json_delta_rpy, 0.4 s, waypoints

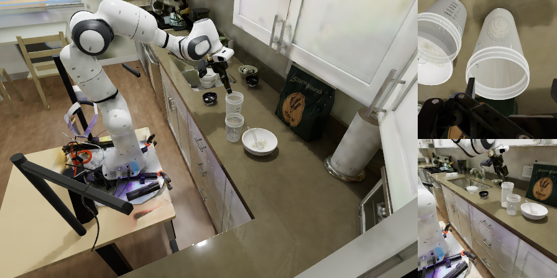R 549 4 419, 33 -18 -93, 30 95 -8, 87. Camera 69 -880 1013, 28 67 -69, 92 -39 0

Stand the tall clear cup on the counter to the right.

{"arm": {"position": {"x": 39.7, "y": 12.4, "z": 19.1}, "rotation": {"roll": -1.3, "pitch": -8.3, "yaw": -1.7}}}
